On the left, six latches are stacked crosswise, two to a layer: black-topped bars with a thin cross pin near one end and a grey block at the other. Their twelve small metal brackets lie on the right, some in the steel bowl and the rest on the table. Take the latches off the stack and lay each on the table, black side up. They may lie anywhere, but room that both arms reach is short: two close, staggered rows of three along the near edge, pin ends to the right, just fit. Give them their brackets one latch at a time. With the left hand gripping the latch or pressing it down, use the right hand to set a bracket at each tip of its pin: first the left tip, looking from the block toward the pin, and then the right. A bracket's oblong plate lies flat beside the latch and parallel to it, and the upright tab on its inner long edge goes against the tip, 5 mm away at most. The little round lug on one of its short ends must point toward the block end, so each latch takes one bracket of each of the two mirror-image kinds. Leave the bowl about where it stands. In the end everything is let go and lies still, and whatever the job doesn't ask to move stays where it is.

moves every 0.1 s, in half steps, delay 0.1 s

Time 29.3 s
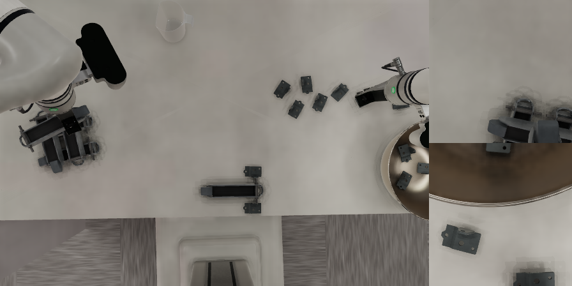C588 R591673281504599514410510457013e598566225 L435649263470594484554503416030e435555233

R486468482498484496500 L612496479500414498490
R473478475496464497500 L620498476500408498490
R469484474494448497500 L620498474500406496490
R469490474494440497500 L622498473500406496490
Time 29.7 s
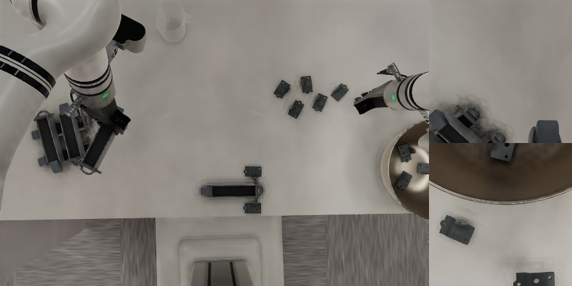C588 R585669275503599511429510431013e602561225 L461649258491595469598503479030e450558236

R469492476494434497500 L620498476500406498490e502508498
R469496474492432497500 L618498476500406498490e461514497
R467496474492432499500 L614498478502406496490
R464498472494432501500e500510496 L608498479502406496490
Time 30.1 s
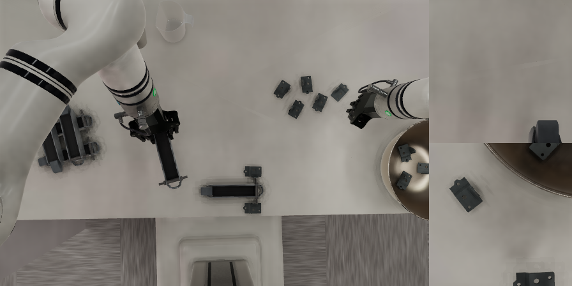C588 R580668271501600507467506406013e602560225 L483649254511595470590503543030e448561235

R464500472494432501500e500512496 L611498481503406496490
R466504470494432501500 L609500481504410498490
R462502472494432503500 L605500484504412498490
R462500472494432503500 L589512485504430498490
